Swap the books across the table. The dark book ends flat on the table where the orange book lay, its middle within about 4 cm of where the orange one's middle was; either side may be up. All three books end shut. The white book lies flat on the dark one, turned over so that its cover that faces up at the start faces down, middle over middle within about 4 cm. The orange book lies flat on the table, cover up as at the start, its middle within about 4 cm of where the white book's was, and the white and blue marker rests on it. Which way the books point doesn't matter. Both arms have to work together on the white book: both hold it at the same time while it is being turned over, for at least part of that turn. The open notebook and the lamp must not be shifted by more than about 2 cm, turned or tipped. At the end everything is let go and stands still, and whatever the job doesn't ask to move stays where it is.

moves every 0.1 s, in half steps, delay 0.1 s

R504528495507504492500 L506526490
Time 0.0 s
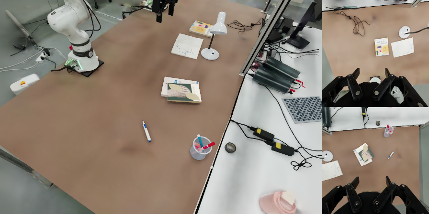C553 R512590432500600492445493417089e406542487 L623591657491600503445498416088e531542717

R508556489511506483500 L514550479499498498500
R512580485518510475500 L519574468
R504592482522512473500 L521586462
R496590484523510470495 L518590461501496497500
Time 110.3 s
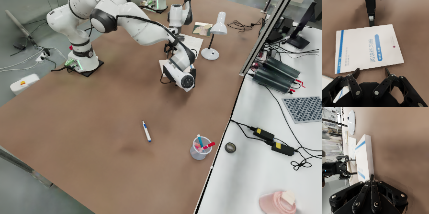C553 R541708478497563578504578437000e453592454 L540710523501590457400501499088e533595651

R448504461496492502500 L492510533
R440504459496494502500 L494510528
R437502456495496503500 L496508522
R437502456495496503500 L495508521
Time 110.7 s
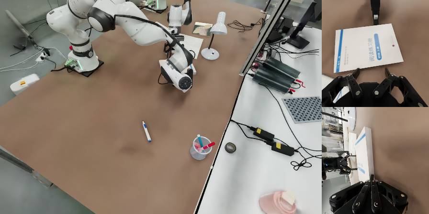C553 R535708477494562579506579439000e451590453 L539711523501590457400501500088e533594651

R448502464494498501500 L496508518
R458504472492498502500 L496508513
R474506480492500502500 L496508513
R485508483491500500500 L497508511
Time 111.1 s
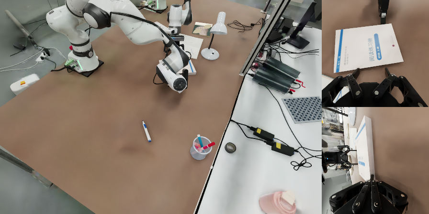C553 R528707476493561579506580440000e448586452 L539711523501590457400501500088e533594651

R489508488491502500500 L497508511
R491510491493502499500 L497508511
R490510494494504501500 L497508511
R492510497 L497508511
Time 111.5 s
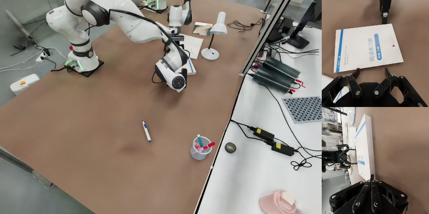C553 R527707476494562578505578438000e448584453 L539711523501590457400501500088e533594651

R492510502498504501500 L497508511
R491510505498506501500 L497508511
R493510508498508501500 L497508511
R492508511500508500500 L497508511
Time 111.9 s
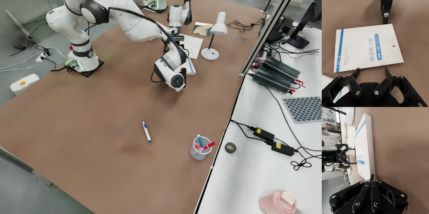C553 R526707476494564577505577436000e447582453 L539711524501590457400501500088e533594652

R493508513501508502500 L497508511
R493508517501506502500 L497508511
R494510519503506501500 L496508509
R495510521503508501500 L496508509
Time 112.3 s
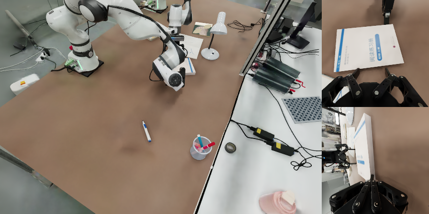C553 R525707477496564576503577436000e446580454 L539711524501590457400501500088e533594652

R496510522503508501500 L496508509
R495510525503508501500 L496508509
R495510525503506501500 L496508509
R498510526 L496508509
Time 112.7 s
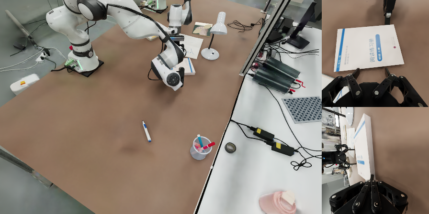C553 R524707478498565576502576435000e445579454 L539711524501591458400501500088e533594652

R499510523 L495508507
R501510520 L495508507
R506510511 L495508507
R507510501 L495508507
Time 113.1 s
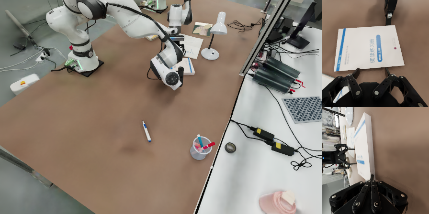C553 R523707478498565576501576435000e445578454 L539711524501591458400501500088e533594652

R514510493 L495508507
R517510485 L495508507
R532510483 L494508510
R546510481 L495508512
R562510481 L494508514
R578510482 L493508517
R585514481 L493508517
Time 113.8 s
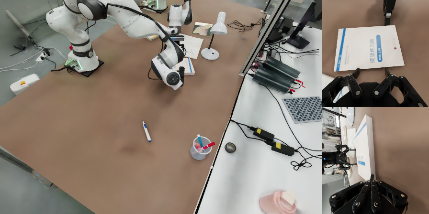C553 R525706479499564577502577436000e445579454 L539711524501591458400501500088e533594652

R581518478 L493508517
R571520477500506504500 L493508517
R561520475498506505500 L493508517
R554520474498504505500 L493508517
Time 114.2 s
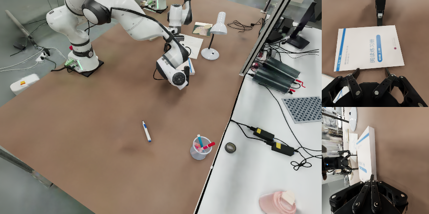C553 R533706480500563577503577437000e448583454 L539711524501591458400501500088e533594652

R550518474498504505500 L493508517
R546518476498504505500 L493508517
R541518474499504507500 L493508517
R536520479499504507500 L493508517
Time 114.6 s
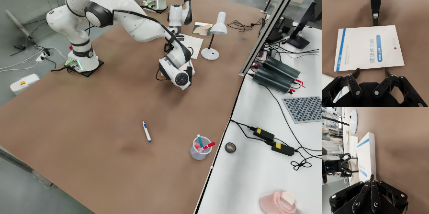C553 R537706480500563578503578437000e450586454 L539711524501591458400501500088e533594652

R532520483497504508500 L493508517
R528522484497502506500 L493508517
R525520483497502506500 L493508517
R525522483497502506500 L493508517
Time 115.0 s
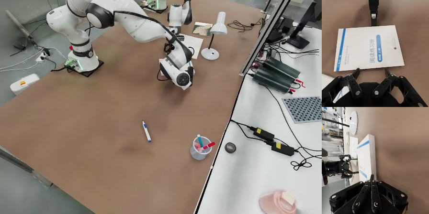C553 R539706480500563578503578437000e450587454 L539711524501591458400501500088e533594652

R522522482497502506500 L493508517
R522522482497502506500 L493508517
R522522482497502506500 L493508517
R522522482497502506500 L493508517
R522522482 L493508517
R522520482 L493508517
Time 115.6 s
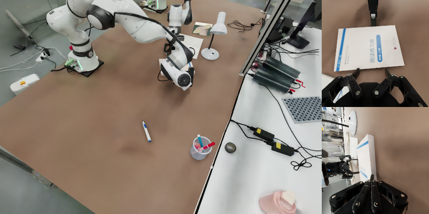C553 R539706480499562579500579438000e451588454 L539711524501591458400501500088e533594652

R522520482493502499500 L493508517
R522520482493502499500 L493508517
R522520482492500497500 L493508517
R522520482492500497500 L493508517
R518514473492500497500 L493508517
R511508465492500497500 L493508517
R513504460492500497500 L493508517
R514500452492498497500 L493508517
R524498451494494497500 L496502518
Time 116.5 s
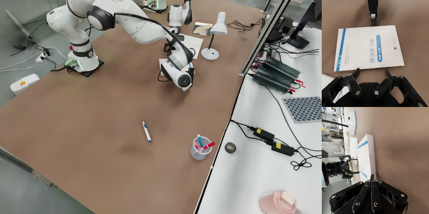C553 R539706480498561579500579439000e451589454 L539711524501591458400501500088e533594652

R537496449494492497500 L498496517
R549494450494490497500 L497492520
R552496453495490498500 L499488523
R548500457495492498500 L499486523503496501500
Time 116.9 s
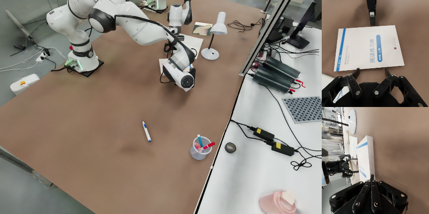C553 R541706478495562579503579438000e452592453 L539711524501591458400501500088e533594652

R539502462495496498500 L497484529503494501500
R528502463495498498500 L497482533501490502500
R522498464493500499500 L497478533500490500500
R517494464493500499500 L498472530499488498500
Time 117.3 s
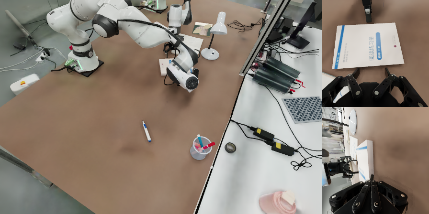C553 R544706477493561579505579439000e455597453 L538712526501591459400500499088e532593652

R517492464492500497500 L500468531499488498500
R516492469495500498500 L500468531499486498500
R510494481 L502468526496488497500
R504500491 L506470520496492497500
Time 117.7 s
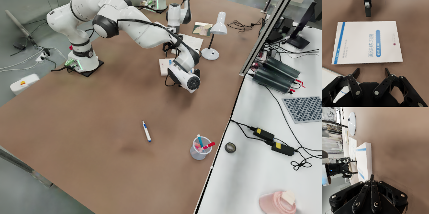C553 R545705473494563577505578437000e455598453 L537712529502592460400500495088e531591652

R502504499 L508472516496494497500
R499506503 L509472513497494499500
R499504503 L508472512497494499500
L508472512497494499500
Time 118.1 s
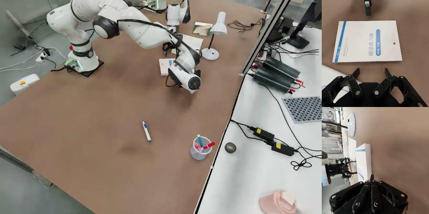C553 R546706473493563577505577437000e455598453 L537711529503591459400500494088e530589653

L506474512
R500496500 L503482510
R500496500 L499490507
L497500504
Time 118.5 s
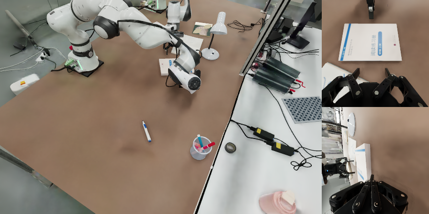C553 R546706473493563577505577437000e455599454 L538708531504591459400501492088e530586654

L497506499
L498508496
L499506494
L501506493
